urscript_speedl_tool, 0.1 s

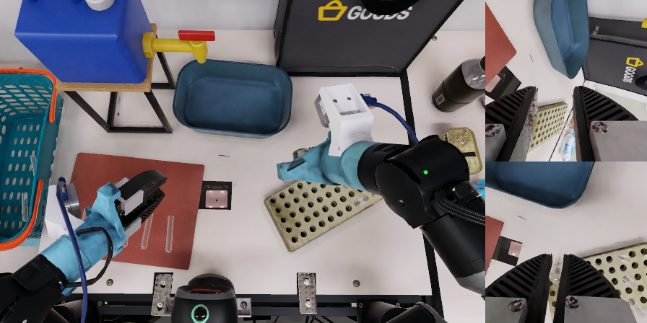R 110 523 162, -26 89 37, 95 17 24, 9. L -140 545 113, 54 48 69, 24 -88 42, 31. Camera 849, 0 96 28, 100 0 0

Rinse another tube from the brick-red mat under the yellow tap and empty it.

speedl(in_tool([-0.040, 0.091, 0.143, -0.43, -0.35, 0.60]), a=5) # right
rq_move(255) # right
speedl(in_tool([0.097, -0.237, -0.052, 1.09, 0.02, 1.42]), a=5) # left
rq_move(170) # left
